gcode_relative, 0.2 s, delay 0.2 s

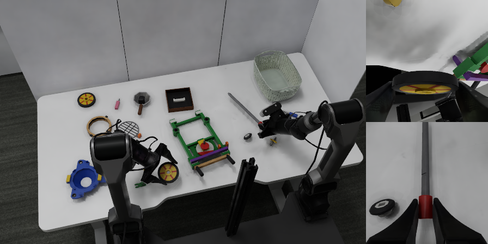R 316 -246 53, 64 26 -72, 41 -91 4, 16. L 184 148 70, -23 -63 -74, 74 -61 29, 73. Camera -433 230 1231, 57 -12 -81, -21 -98 0

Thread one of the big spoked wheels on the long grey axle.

T1 G91 G1 X-4.2 Y12.4 Z7.4 A-1.2 B-3.7 C7.4 S0.0
T2 G91 G1 X4.0 Y-2.7 Z5.1 A-0.5 B-5.3 C-5.8 S32.5
